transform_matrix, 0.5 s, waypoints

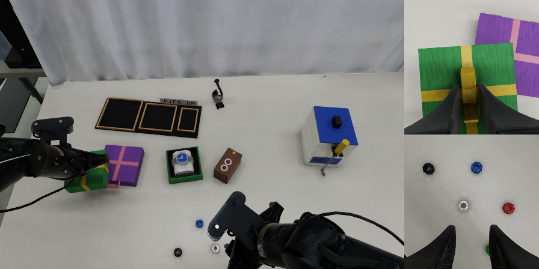R 189 -41 123, 22 30 -93, 80 -59 0, 29. L 341 309 107, 38 4 -92, 18 -98 3, 12. Camera 75 18 655, 56 3 -83, 5 -100 0
right matrix: 0.552 0.805 0.219 0.189 0.745 -0.593 0.304 -0.041 0.374 -0.004 -0.927 0.123; gripper: 0.029
left matrix: 0.906 0.183 0.381 0.341 0.181 -0.983 0.042 0.309 0.382 0.031 -0.923 0.107; gripper: 0.012

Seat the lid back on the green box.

right matrix: 0.550 0.805 0.221 0.189 0.746 -0.593 0.303 -0.041 0.375 -0.002 -0.927 0.123; gripper: 0.028
left matrix: 0.879 0.203 0.431 0.360 0.207 -0.978 0.037 0.125 0.429 0.057 -0.901 0.121; gripper: 0.000
